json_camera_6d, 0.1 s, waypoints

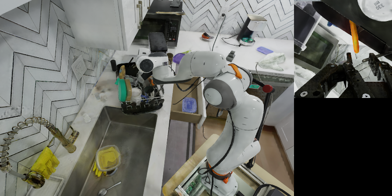R -55 -271 1092, -16 -31 94, -79 61 7, 34. Camera 872, 0 -65 -76
{"arm": {"position": [-0.055, -0.271, 1.092], "rotation": [0.587, 0.733, 0.343, -0.793, 0.605, 0.066], "gripper": 0.034}}

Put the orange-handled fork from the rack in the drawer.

{"arm": {"position": [-0.063, -0.283, 1.136], "rotation": [0.591, 0.729, 0.345, -0.789, 0.611, 0.061], "gripper": 0.034}}
